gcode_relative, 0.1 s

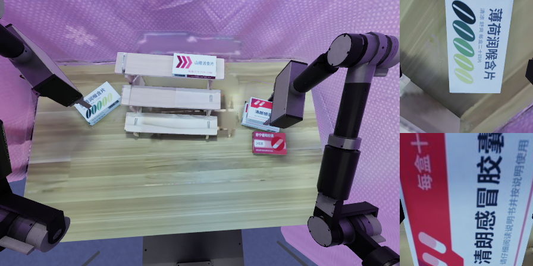R 492 -261 66, -1 -1 -100, -97 26 1, 73. L 529 310 139, -1 1 -100, 75 66 0, 81. Camera 309 -3 595, 21 -5 -98, -4 -100 5

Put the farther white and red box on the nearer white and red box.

T1 G91 G1 X-0.9 Y0.7 Z-6.0 A0.0 B0.0 C0.0 S72.8
T2 G91 G1 X0.0 Y0.0 Z0.0 A0.0 B0.0 C0.0 S82.0
